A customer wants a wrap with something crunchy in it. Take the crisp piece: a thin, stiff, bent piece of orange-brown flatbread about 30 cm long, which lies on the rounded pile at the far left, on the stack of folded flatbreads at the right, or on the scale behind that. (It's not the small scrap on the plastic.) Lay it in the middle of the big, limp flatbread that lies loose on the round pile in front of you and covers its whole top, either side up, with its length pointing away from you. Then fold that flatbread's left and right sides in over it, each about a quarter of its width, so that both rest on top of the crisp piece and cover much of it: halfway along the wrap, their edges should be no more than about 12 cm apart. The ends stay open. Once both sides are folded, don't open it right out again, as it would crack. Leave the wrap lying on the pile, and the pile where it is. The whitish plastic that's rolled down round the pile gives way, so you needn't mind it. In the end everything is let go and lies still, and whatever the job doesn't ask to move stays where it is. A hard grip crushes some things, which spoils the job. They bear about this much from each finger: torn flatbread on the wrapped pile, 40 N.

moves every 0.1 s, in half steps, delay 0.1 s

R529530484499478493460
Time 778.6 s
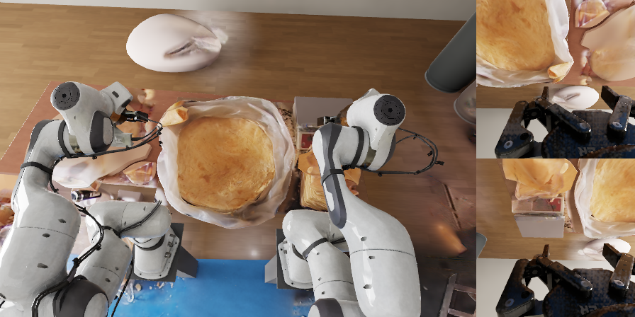C562 R591684383504585552400503501088e567647231 L410690389504588547400503503088e414647239

R559558466496458484460
R575574454496450484460
R567566458498450483465
R567566461495452483475
R570570461495452483483
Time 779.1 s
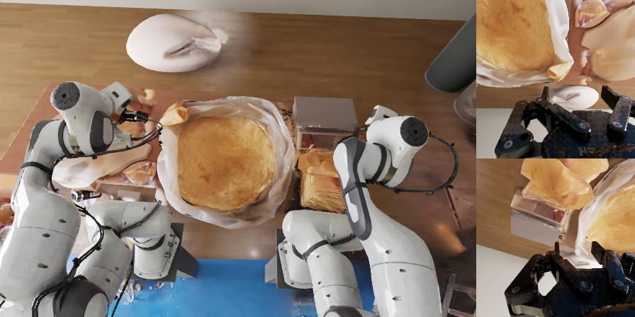C562 R604697375497587550407515467058e573652227 L410690389504588547400503503088e414647239

R569572459496452484493
R569574459496454484500
R565578463496458484500
R560580467496462484500
R550582474497468489500
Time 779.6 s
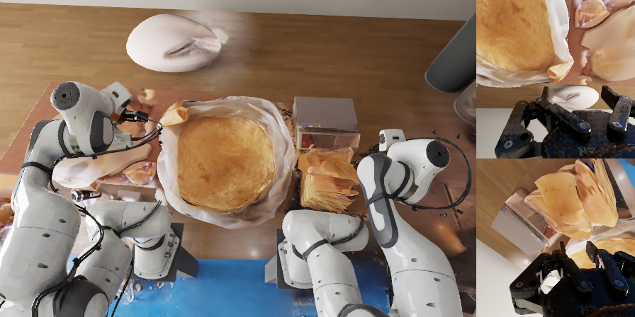C562 R621716365490590543433526431041e579655226 L410690389504588547400503503088e414647239

R542582480499474490500e532492511
R529582487499480493500e534490512
R523582492500486494500
R523580492500488494500
R521580491500488494500
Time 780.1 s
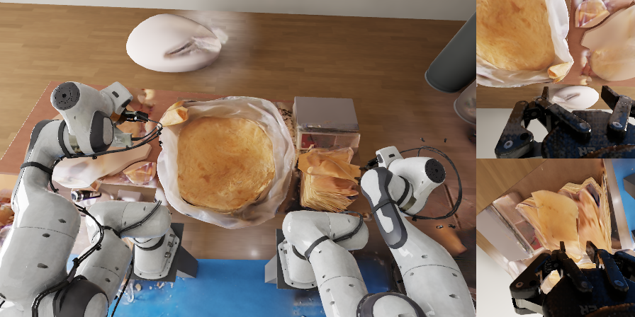C562 R631740359488592538453529417041e586651229 L410690389504588547400503503088e414647239

R511548495500492497500
R504514502
R503496500
hold
hold
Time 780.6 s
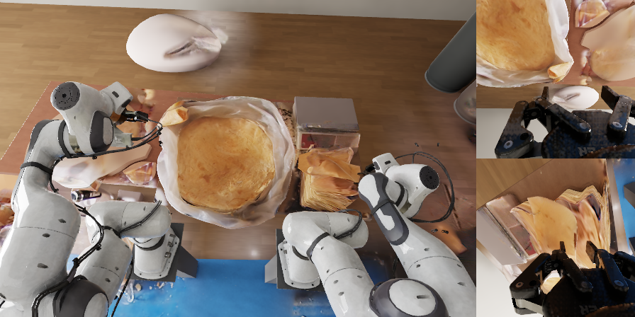C562 R633748358488592538457530415041e591647234 L410690389504588547400503503088e414647239

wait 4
R498522504503500500500
R498544507508500500500
R497554517508500500500
R498546521
R501540524
R502540526
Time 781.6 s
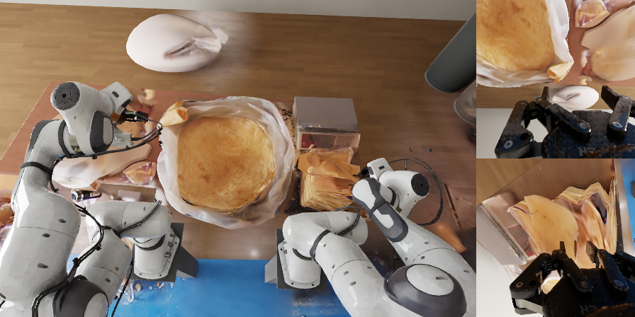C562 R632757361487590542458533416041e597644239 L410690389504588547400503503088e414647239

R501526516e536492529
R503510506e515504505
R506500497
R503500497
hold
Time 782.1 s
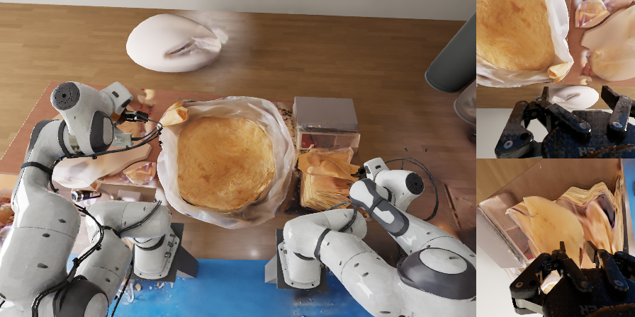C562 R632761363488590542457533416041e603642245 L410690389504588547400503503088e414647239

hold
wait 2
R501500499500502500460
R500498500500502500460
R500498500501500499462
R500498500500500500472
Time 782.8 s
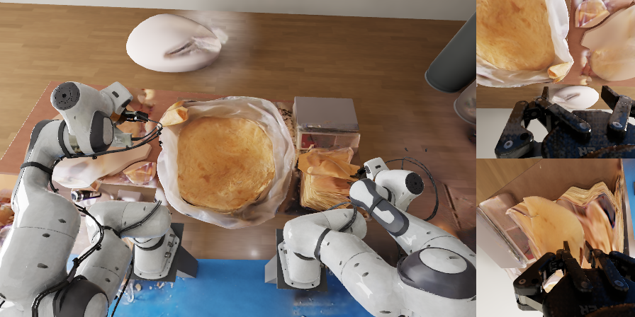C562 R632761363488590542457533416024e603642245 L410690389504588547400503503088e414647239

R497478506500500500481
R493458510500500500486e484524463
R487438515499500501487e477534450
R488432517499500501490
R487420524499500501491
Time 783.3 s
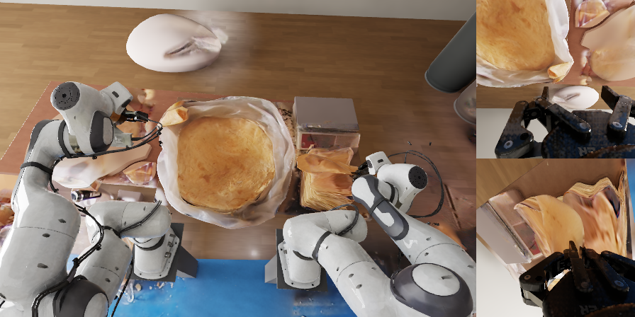C562 R631752366489590543457534417008e600646239 L410690389504588547400503503088e414647239

R485416525499498501494
R484412524
R489408527
R493446515
R497484506
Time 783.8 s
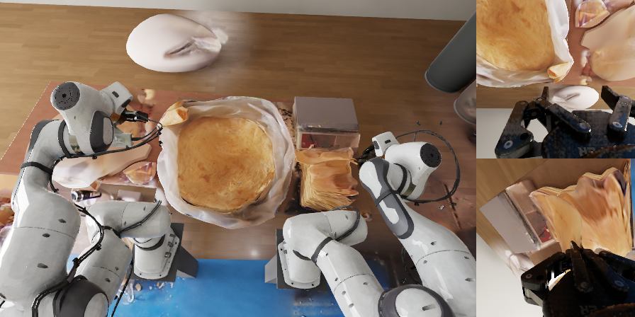C562 R628731373489590542458534416003e598651233 L410690389504588547400503503088e414647239

hold
hold
R500496503
R500496503
hold
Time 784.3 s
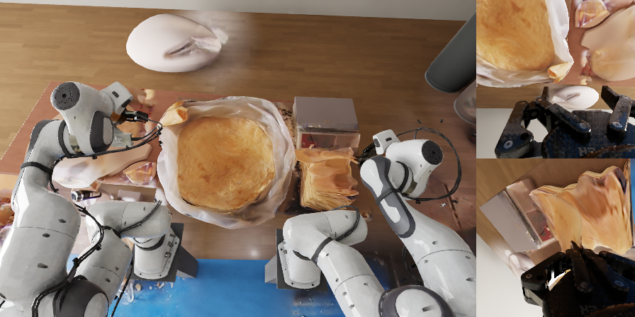C562 R628730373488590542457533416003e599650235 L410690389504588547400503503088e414647239

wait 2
R470486520486520505497
R442474541472538508497
R422468558462540506497
R429468559464540509497
R429470551470544509497
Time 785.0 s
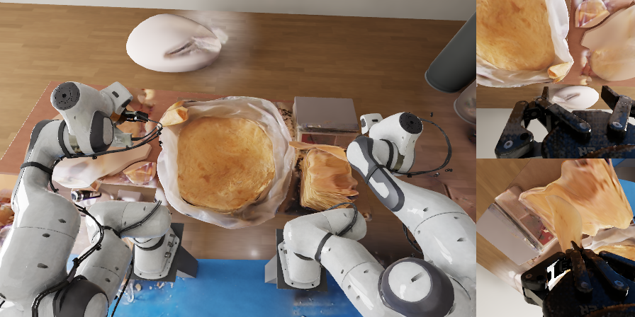C562 R616726381492596526435515425003e598638248 L410690389504588547400503503088e414647239

R422470549473546509497
R411476552476548506497
R410476553480550505497
R400484549486550505497
R391492546490550510497
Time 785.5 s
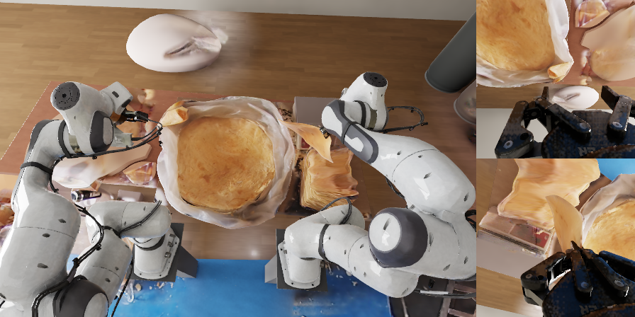C562 R596720393493599510410498456003e594625270 L410690389504588547400503503088e414647239

R387504538495548515497
R386512534500544520497
R384528520502540526497
R385536513504536530497
R387548503505530534497
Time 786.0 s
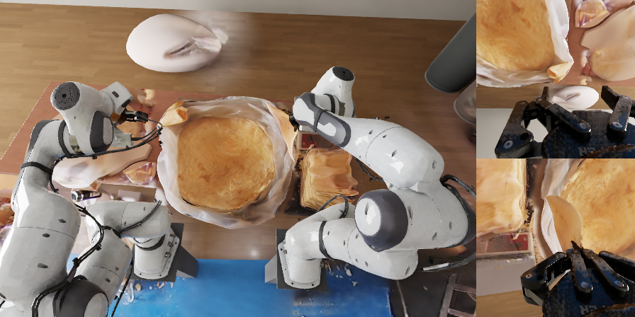C562 R563722402479597512402478502003e589621282 L410690389504588547400503503088e414647239

R388552499505528537497
R391560493503524541497
R394562490502520542497
R400564485500514544497e505498572
R403564485500512544497e497500586
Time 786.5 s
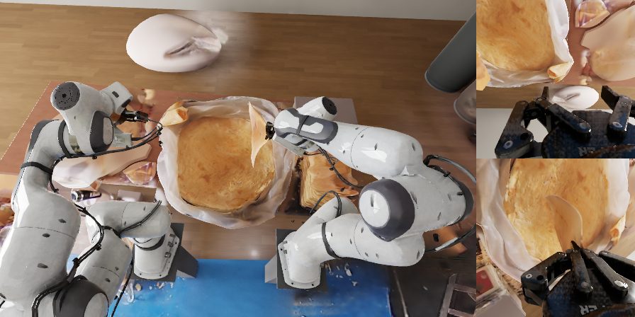C562 R535737400450584521419446522003e591621290 L410690389504588547400503503088e414647239

R407564484499512545497
R401572481497512547497e440498599
R402578478497510547497e380496592
R396578481497510549497e314502580
R398574489500512550497e263522571
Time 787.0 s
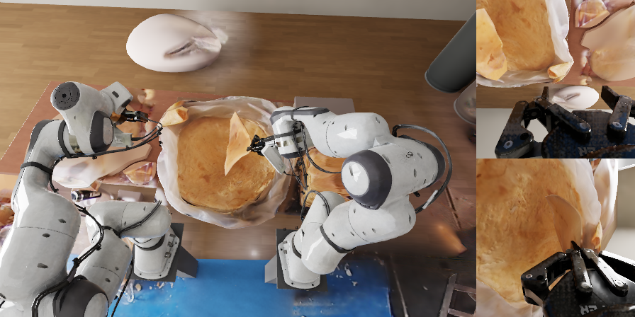C562 R514751393427565521442424531003e581622308 L410690389504588547400503503088e414647239

R404576489499510548497e251552566
R429566495503506533497e295568552
R453558497501504524497e359570546
R482546501501502510497
R497534506
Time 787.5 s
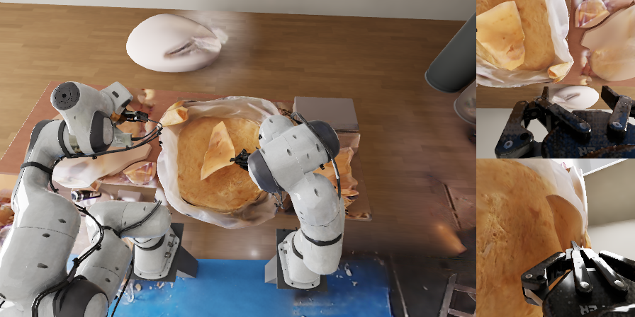C562 R497768389412541525468412535004e537633321 L410690389504588547400503503088e414647239

R498516507
R496508501
hold
hold
hold
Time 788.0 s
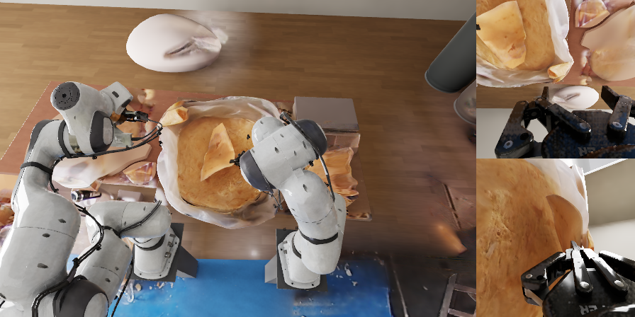C562 R497772389412541525469412535004e532637324 L410690389504588547400503503088e414647239

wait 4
R508524503497500494540 L500500500500500500460
R517548503495500489540 L500500500500500500460
R518566502495500483540 L500500500500500500463
R514562500495500483534 L500500500500500500473
R516560499495502480525 L505548509494500500482
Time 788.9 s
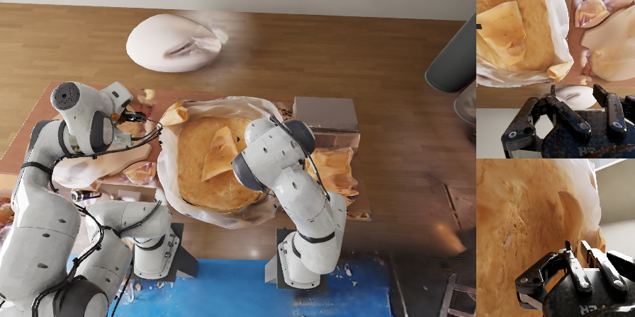C562 R500781390416549524461415537028e527642326 L410690389504588547400503503061e414646240

R517558498493500479516 L509596519487498501491
R516550493492500474507e486510494 L511622529484496501500
R517540492491500470500e492498486 L511612529484496501500
R530518491492500474500 L512606524484498501500
R538504488493500481500 L512610524487498501500
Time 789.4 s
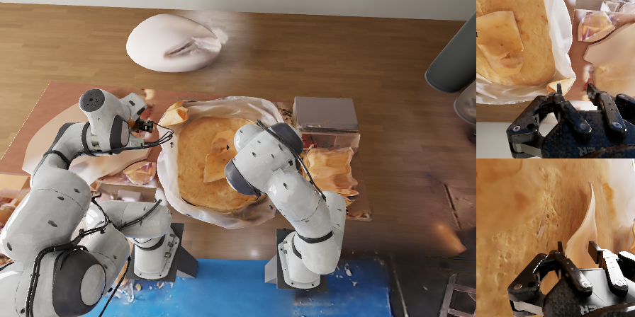C562 R505794388429567521444428542048e522645326 L412715393503594535400503500048e414634254

R554486487497498489500 L511612526487498501500
R560472487499496493500 L512610524484498501500
R562446504499488484500 L512610527484498501500
R566430520501480472500 L513608529486498500500
R567440547501474460500e563448476 L512610527486498500500
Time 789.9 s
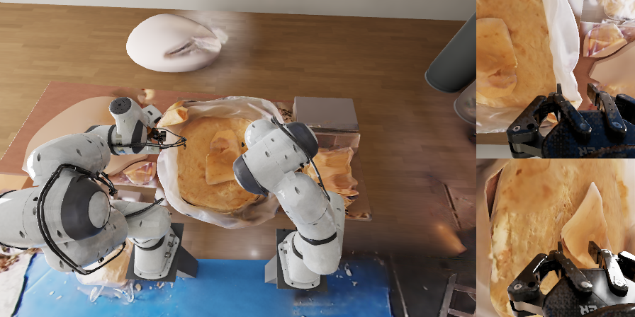C562 R520788388438577516432438538048e528639323 L415745399501598521400502498048e415621286

R574466554498470455500e527482494 L512610524486498500500
R583500564497468453500 L512610527484498501500
R582510566497468453500 L512612527484498501500
R579530563498470452500 L511610529486498500500
R578536561500470453500 L512608527486498500500
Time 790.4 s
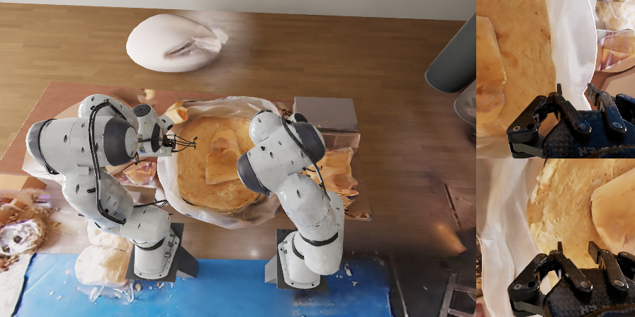C562 R541783403472596503405472514048e529638323 L418775404500600507400500496048e421623325

R568550554499474462500e451570547 L509594519490498501500
R558558547499478467500e465568550 L505580517494498500500
R535556531500488483500 L503560509
R515552516500494492500 L501552504
R500548506 L503544503
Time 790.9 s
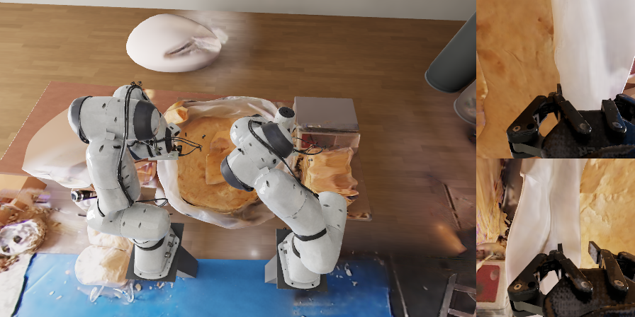C562 R555795413499600499400499496048e518654332 L420795407500600500400500494048e426634349

R501546507 L501546501
R500526506 L498528504
R503506506 L501508504
R500494506 L503496503
R500496503
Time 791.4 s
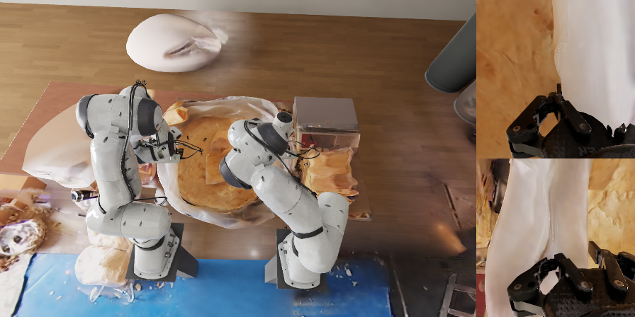C562 R555804414500600499400500495048e516661337 L420803408500600501400500494048e425640356

hold
hold
R499498501501500499460 L501500499499500501460
R500498500501500499460 L500498500499500501460
R500498500500500500460 L500498500500500500460
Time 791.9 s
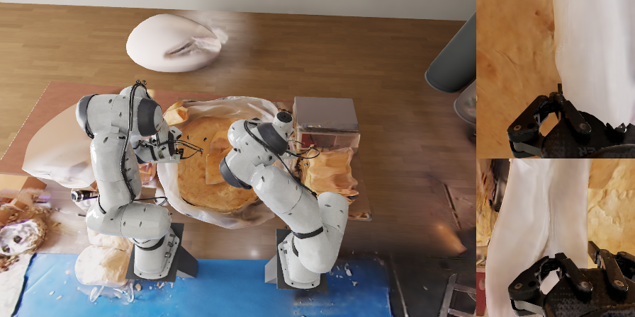C562 R555804414500600500400500494041e516661336 L420803408500600500400500495040e425640356

R501498499500502500464 L499498501500500500465
R500498500500500500474 L499498499500500500474
R499498499500500500483 L501498499500500500484
R494498500499500501491 L504496499499502499491
R494498500499500501491 L504498499499500499491
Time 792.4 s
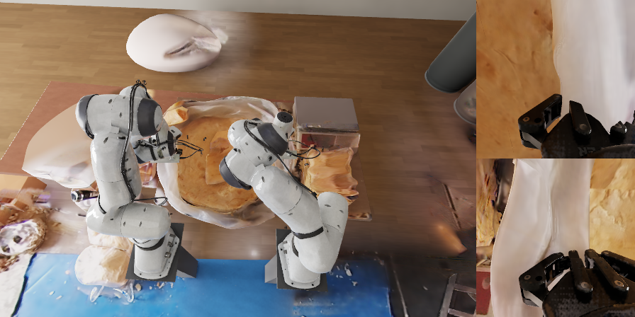C562 R556803414500600500400500495009e516660336 L419803408500600500400500494009e425639354

R489466500500500503491 L514458500500500497491
R483434500501500504491 L523420501
R469414496500500508491 L538398499500500494491
R463422493497500508491 L548410498499500493491
R456436495498500507491 L557432499499500493491
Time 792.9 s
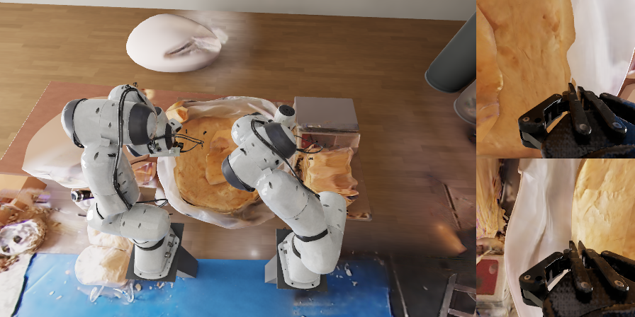C562 R553790415496600501400496495009e519651330 L425786408503600501400503495009e426630342

R452440493498500507491e529448464 L565436499499500493491
R441444493500500508491e535450467 L579446499499500490491
R435448493497500511491 L585458499499500490491
R429462493498500510491 L591478499499500490491
R427470493498500510491 L596488499497498489491
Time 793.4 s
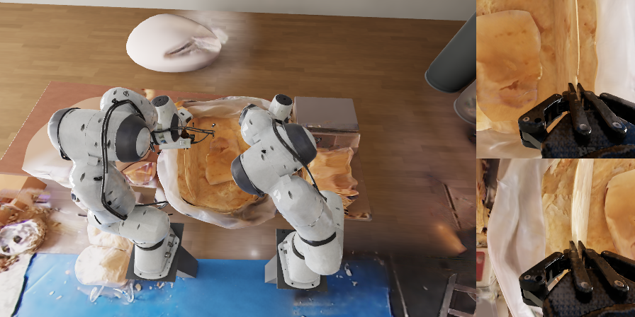C562 R539775414488599500401488495009e527639322 L444771409511599501401511495009e427624329

R424482493500500511491 L593508499497498489491
R422490494498500513491 L589522501497500489491
R436504494498502510491 L574532502499500490491
R446510496498502507491e504500507 L559536501499498490491
R458514496500502506491e504502510 L544536500499498490491
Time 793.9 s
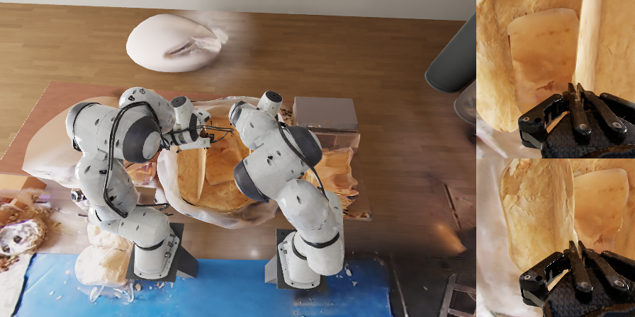C562 R519770413478597499403478495009e528636318 L468773410521598501402521495009e432626333

R466514496500500506491 L541536500500500492491
R468516498498500507491 L537538501500500492491
R463518499498500507491 L534540504500500492491
R465522501500502506491 L531544506500500492491
R466522502501502507491 L531544506500500492491
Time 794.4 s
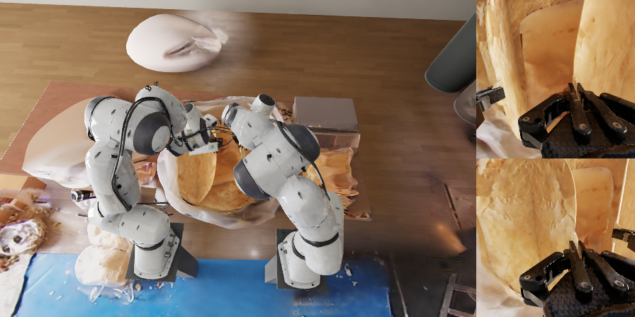C562 R508773411471596498404471495009e528637320 L479783410528596501404528495009e436632342

R482514504 L518526505
R498506507 L503508506
R507500507 L496496504
R506500506 L496498501
R504500504
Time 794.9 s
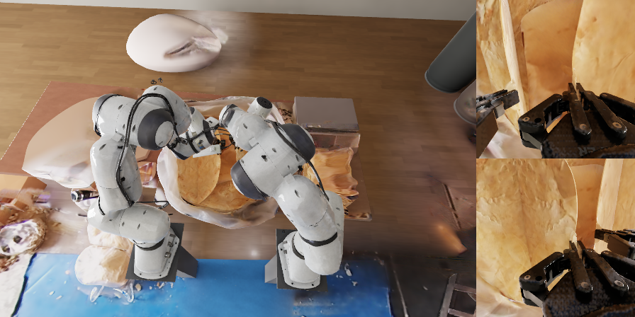C562 R504776411469595498405469495009e526639320 L482787411531595501405531495009e437635347

R504500504
R503500503
hold
hold
hold
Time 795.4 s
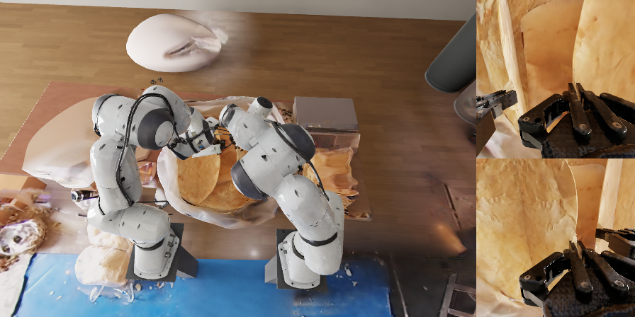C562 R504775412469595499405469495009e526639321 L482787411531595501405531495009e437635347

hold
R501500501500500500540 L500500500500500500540
R501500501500500500540 L500500500500500500540
R503500500500500500540 L497500500500500500540
R500502494499500501540 L499500501500500500540
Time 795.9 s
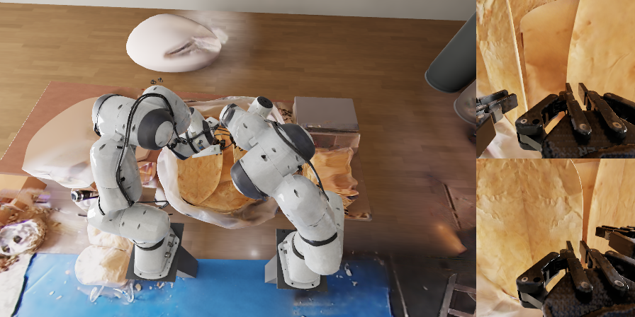C562 R505775412469595499405469495024e526639320 L482787410531595501405531495023e436635346

R510478496499500501540 L489476500500500500540
R520454498500500500540 L480454500500500500540
R533428497500500500540 L465432498500498500540
R538426494497500500534 L459430495499500501532
R548424495497500500525 L451426495499500501524
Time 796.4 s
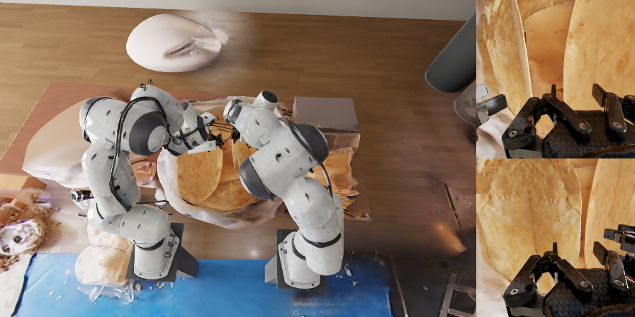C562 R510766413469595500405469495067e534633318 L477777411531595502405531495068e433629338

R554418498497500500516 L446418496499500501515
R557412496499500501508e628446478 L439414494499500501506
R558412494e669452486 L441416493
R552422494 L442418494
R533452494 L466452496
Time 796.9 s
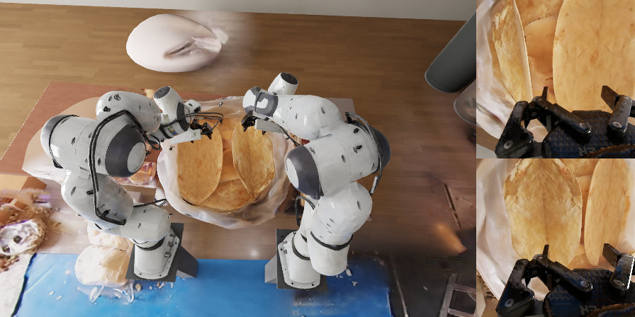C562 R523746414469595499405469495088e558622313 L464757410531595502405531495088e426621320

R534446498 L466452496
R524468499 L482476498
R509482497 L486480500
R499506496
R493504498 L503506503
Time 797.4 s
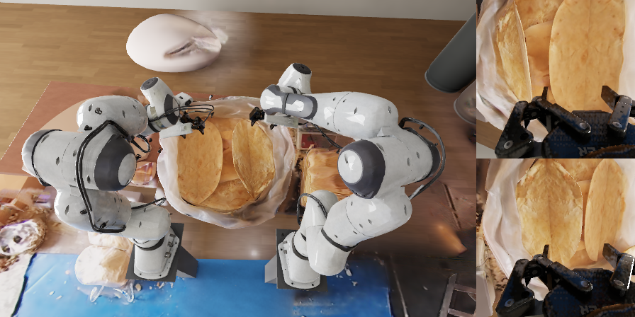C562 R530735413468595498405468495088e585622312 L457746409531595501405531495088e423619310

hold
hold
hold
hold
hold
